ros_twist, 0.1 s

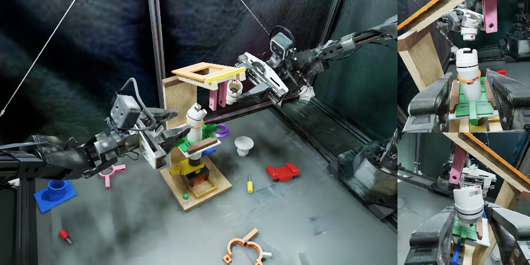R 224 -115 277, -30 95 7, 92 27 27, 36. L 213 27 243, 16 -99 2, -98 -16 -12, 46. Camera -225 189 633, 67 -32 -67, -42 -91 1

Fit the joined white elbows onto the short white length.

right_twist: {linear: {x: 0.001, y: 0.031, z: 0.007}, angular: {x: 0.15, y: -0.04, z: 0.08}}
right_gripper: {position: 0.000}
left_twist: {linear: {x: 0.005, y: -0.004, z: 0.000}, angular: {x: 0.00, y: 0.00, z: 0.00}}
left_gripper: {position: 0.047}
